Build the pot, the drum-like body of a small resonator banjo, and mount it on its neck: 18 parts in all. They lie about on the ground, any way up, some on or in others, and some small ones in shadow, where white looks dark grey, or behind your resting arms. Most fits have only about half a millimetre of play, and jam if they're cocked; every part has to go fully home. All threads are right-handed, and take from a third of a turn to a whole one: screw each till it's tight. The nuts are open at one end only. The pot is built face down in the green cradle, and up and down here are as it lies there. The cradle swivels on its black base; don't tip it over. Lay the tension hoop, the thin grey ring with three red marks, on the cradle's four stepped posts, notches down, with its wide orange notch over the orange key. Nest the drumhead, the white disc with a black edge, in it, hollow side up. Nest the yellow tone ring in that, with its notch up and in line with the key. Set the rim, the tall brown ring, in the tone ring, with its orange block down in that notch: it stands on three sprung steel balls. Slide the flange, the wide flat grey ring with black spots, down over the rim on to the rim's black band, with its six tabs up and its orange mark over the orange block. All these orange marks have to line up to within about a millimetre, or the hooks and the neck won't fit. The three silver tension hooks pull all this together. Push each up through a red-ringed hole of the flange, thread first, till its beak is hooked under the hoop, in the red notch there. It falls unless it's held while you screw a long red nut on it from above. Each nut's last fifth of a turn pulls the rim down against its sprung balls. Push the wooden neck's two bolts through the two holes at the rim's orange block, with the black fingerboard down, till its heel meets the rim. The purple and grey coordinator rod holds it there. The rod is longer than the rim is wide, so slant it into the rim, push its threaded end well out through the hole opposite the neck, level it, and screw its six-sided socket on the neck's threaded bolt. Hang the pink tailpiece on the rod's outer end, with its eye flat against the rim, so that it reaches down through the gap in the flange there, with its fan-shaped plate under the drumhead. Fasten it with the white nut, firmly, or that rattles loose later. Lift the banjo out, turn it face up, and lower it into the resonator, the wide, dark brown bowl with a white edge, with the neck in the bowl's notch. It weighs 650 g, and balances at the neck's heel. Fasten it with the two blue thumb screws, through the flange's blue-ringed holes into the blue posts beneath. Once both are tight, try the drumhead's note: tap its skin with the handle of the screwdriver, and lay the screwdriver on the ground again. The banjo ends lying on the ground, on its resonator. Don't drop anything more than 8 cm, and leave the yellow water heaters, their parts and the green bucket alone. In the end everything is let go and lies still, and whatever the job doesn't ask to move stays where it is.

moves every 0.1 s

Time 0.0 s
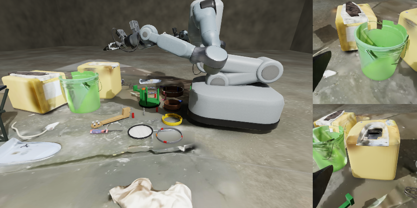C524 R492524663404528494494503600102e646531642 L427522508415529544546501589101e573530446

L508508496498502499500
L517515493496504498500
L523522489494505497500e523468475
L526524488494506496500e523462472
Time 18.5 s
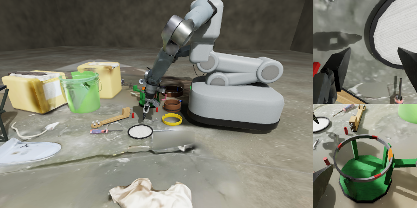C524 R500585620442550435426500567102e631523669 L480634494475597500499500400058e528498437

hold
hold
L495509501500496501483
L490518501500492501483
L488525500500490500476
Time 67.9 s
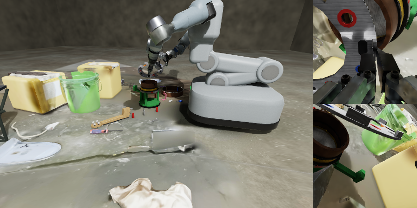C524 R499565634424538448440429537101e611468697 L484582578478586547488545412004e506498455

R506536481477504477500 L495505484477499503496
R505537483476504479500 L494506483476498503496
R505538484475504481500 L494512482477498502496
R506539484474503482500 L494517484478498502496
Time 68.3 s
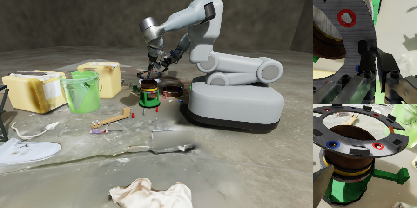C524 R501579626433540438426469560101e603478698 L483585571475596515490513401004e495498471

R506536488477503485500e486540496 L495523488486498501496
R505533491480503487500e491539493 L498524496495500500496e491493517
R502519497489502493500 L498516496e494490506
R500508501498501498500 L498505497
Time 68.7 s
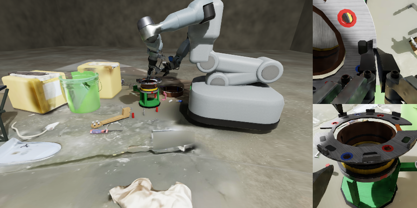C524 R504591621438534430425500566101e598492696 L482594567475597502491500400004e491497480

R498499503
hold
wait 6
L499503500
L500505500
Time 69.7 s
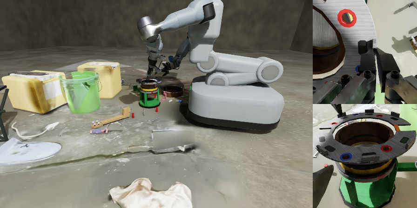C524 R503590621437534430426500567101e599491697 L481594568474597502491500400004e491497480

L501507499
L501507499e494489506
L500506500e493486507
L498504499
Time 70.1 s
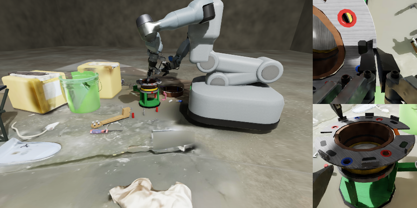C524 R503590621437534430426500567101e599491697 L481596568475597503491500400004e490494482

L500503499
L500502499
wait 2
L501504499
L501508499
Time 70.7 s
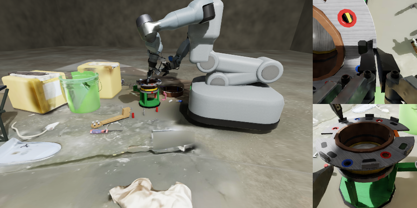C524 R503590621437534430426500567101e599491697 L481597568475597502491500400004e490494482

L501510499
L501510499e497496506
L501509500e496494506
L499508499
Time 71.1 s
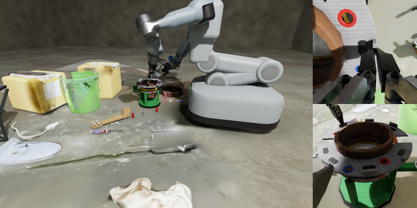C524 R503590621437534430426500567101e599491697 L482601568475597502491500400004e489494484

L500506499
L500506499
L501507500
L501507499e498497505
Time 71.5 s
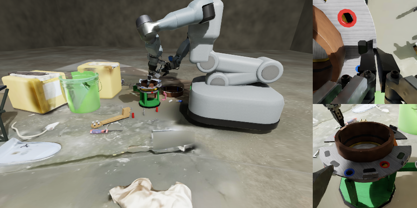C524 R503590621437534430426500567101e599491697 L482604568475597502491500400004e489495484

L501504499e497495504
hold
hold
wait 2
L500500500500499500514
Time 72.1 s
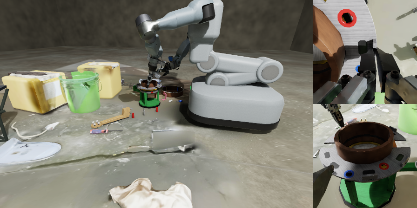C524 R503590621437534430426500567101e599491697 L482605567475597502491500400005e488494485

L500500500500499500514
L500500500500500500511
hold
hold
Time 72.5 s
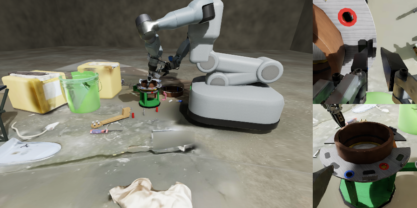C524 R503590621437534430426500567101e599491697 L481605567474597502491500400016e488494485

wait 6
R498509504506493499496 L504487499
R497518508512487498500 L507473499
R489522514517484498490 L503473492506493496500
R489525515520481497492 L498480483512486492500
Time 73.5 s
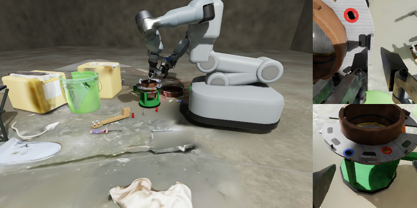C524 R504599624454550427413493550094e595493696 L483597565478597506498506400016e491490478

R487525516521480497488 L489498469515479489517
R486525516521480497492 L488510468518477487517
R487525516520480497488 L485518463517476485522
R487525515520481496492 L482518462517475486513
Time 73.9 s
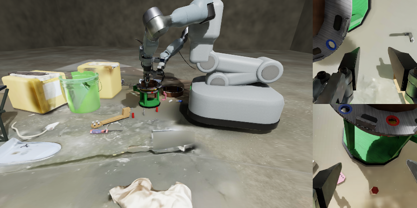C524 R501609629475571434403487522083e586496695 L480599555491597523527525407035e502490456

R489527516521481496488e469518491 L480518463517475486517
R489526514520480496492e466519489 L482519461517475486512
R488526513520480496489 L480519461517475486514
R488526514521480496492 L481521459516475485509
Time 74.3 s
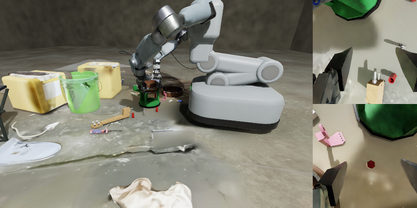C524 R498622637500591458401493486068e571503690 L473606540499586550566539436055e517491442

R491524512518482497490 L485525463516475486506
R492521511515484497494 L490529468516475486500
R496512507509491498500 L502536475516475485500
R497503501503498499500 L507540480516475485500e513529502
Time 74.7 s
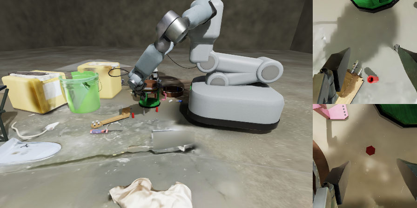C524 R496629639508596474405500468061e560506685 L469614532494573568588536469059e522495439

R500501502 L516543486517477485500e514535506
L517545488517476485500
L517546487516476485500
L518546488516476485500
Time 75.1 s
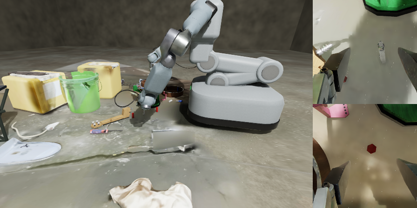C524 R496629640509596475405500469061e560506685 L476630529479552583598516514059e528512444

L516542488514479486500
L516539488512482488500e533547518
L508523491506490494500e527529509
L501510492501495498500
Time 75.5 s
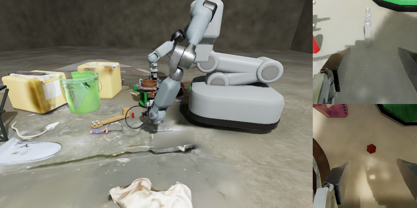C524 R496629640509597475405500469061e560506685 L481642527470544585594500534059e537526450

L495500496
L498500499
hold
hold
